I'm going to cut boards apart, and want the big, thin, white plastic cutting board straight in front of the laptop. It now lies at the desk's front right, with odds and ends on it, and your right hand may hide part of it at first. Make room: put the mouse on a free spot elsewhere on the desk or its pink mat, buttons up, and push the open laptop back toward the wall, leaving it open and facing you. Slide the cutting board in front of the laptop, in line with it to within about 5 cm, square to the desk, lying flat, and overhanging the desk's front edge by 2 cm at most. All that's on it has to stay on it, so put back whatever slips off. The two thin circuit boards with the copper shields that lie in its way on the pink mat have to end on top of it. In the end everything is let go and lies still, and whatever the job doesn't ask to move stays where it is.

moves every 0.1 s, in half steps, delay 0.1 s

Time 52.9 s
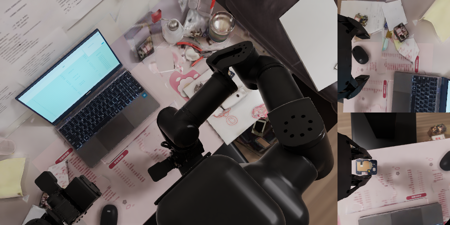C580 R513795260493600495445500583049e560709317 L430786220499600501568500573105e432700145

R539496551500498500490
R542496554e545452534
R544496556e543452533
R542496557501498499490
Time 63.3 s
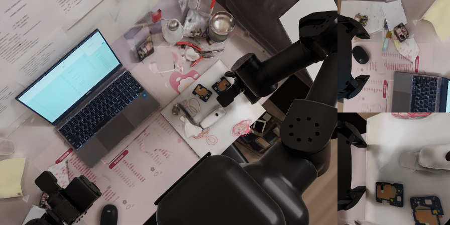C580 R575811329517598514435500576105e603684323 L430786220499600501569500573105e432700145

R441500460493496507500
R438500460495496509500
R435500460493496510500
R441500457493496507500
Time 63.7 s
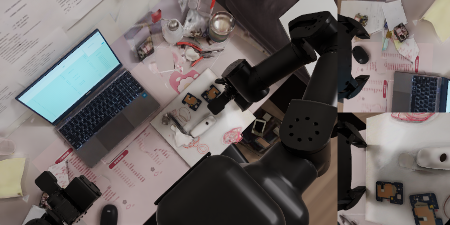C580 R565812321512599510433501574105e599686324 L430786220499600501569500573105e432700145

R443500459495498509500
R442500456493500510500e489524495
R445500456493500507500e489526495
R445502453493500507500
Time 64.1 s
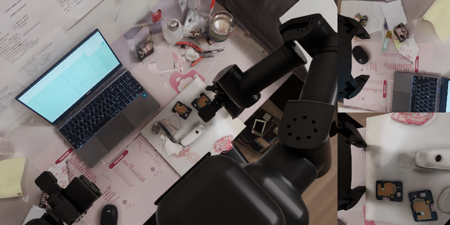C580 R554812313507600506432500574105e595690324 L430786220499600501569500573105e432700145

R444500452494500506500
R445498456497498506500
R442498456
R444500455
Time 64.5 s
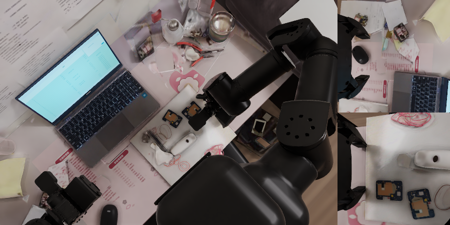C580 R545812304505600504432501573105e589696323 L430786220499600501569500573105e432700145

R442500456
R442498456
R444498457
R445498456
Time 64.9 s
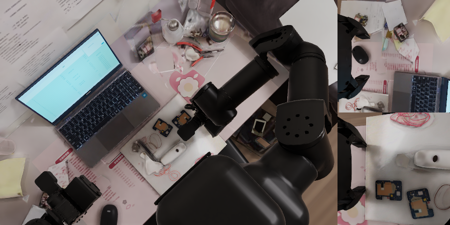C580 R535812295505600504432501573105e581703321 L430786220499600501569500573105e432700145

R445498456
R445500456
R445500459
R451500461
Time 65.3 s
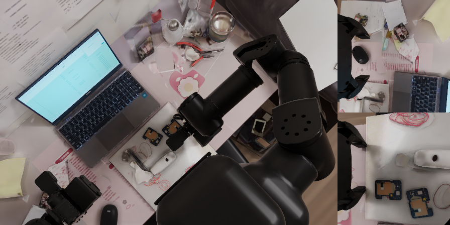C580 R525812286505600504432501573105e573709318 L430786220499600501569500573105e432700145

R463498473
R471498478
R474500484
R478500485
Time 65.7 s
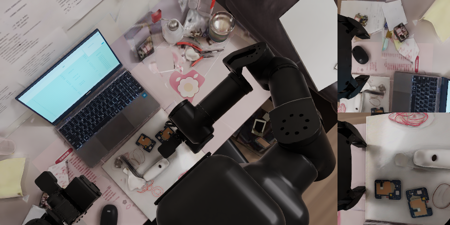C580 R520812282504600504432500573105e568712315 L430786220499600501569500573105e432700145

R493480499
R504462510
R500472511
R495490509e495488509
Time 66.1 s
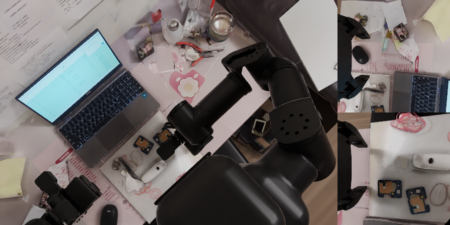C580 R520808280504600503431501573105e568712315 L430786220499600501569500573105e432700145

R499498504e492492506
R497498509
R497498506
R497500503
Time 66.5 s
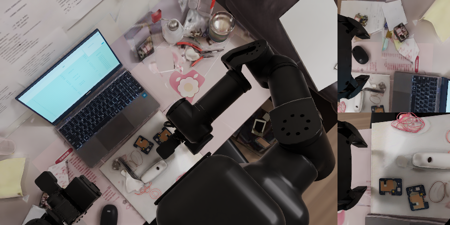C580 R519807281504600503432500573105e568710317 L430786220499600501569500573105e432700145

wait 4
R509468511
R520438519
R528422532
R533420535
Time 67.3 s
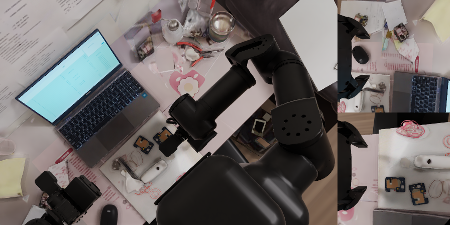C580 R523800284504600503432501573105e571707319 L430786220499600501569500573105e432700145

R542422537
R545426540
R546430541e547418532
R546434539e546414527
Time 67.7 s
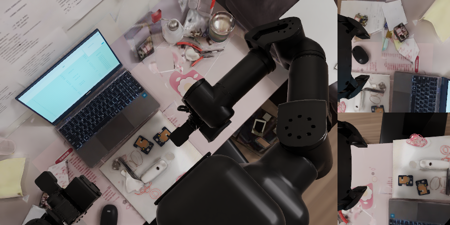C580 R533783291504600502432501573105e582694326 L430786220499600501569500573105e432700145

R523460528
R506486511
hold
hold
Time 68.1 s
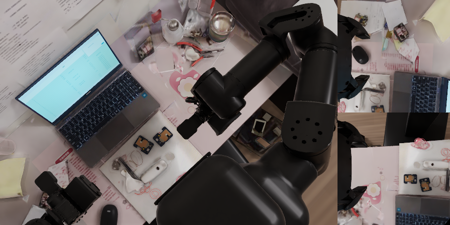C580 R536778295503600504432500573105e586686328 L430786220499600501569500573105e432700145

hold
R503500497
hold
hold
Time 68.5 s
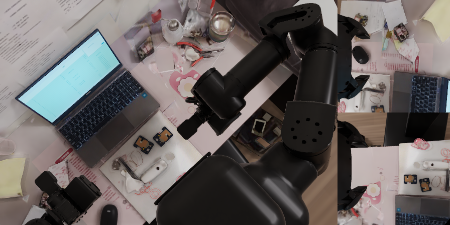C580 R536778295503600503432500573105e586686328 L430786220499600501569500573105e432700145

hold
hold
hold
hold
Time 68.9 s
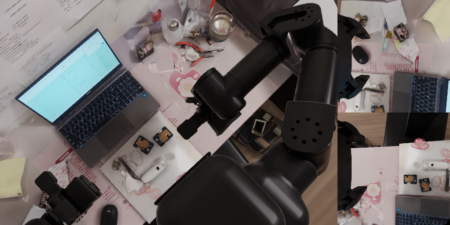C580 R536778295503600503432500573105e586686328 L430786220499600501569500573105e432700145

hold
hold
hold
hold
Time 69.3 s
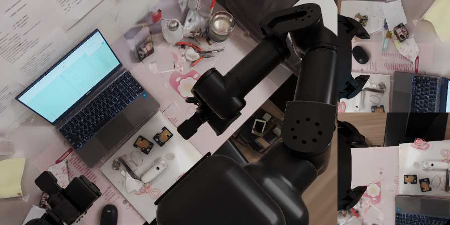C580 R536778295503600503432500573105e586686328 L430786220499600501569500573105e432700145

done
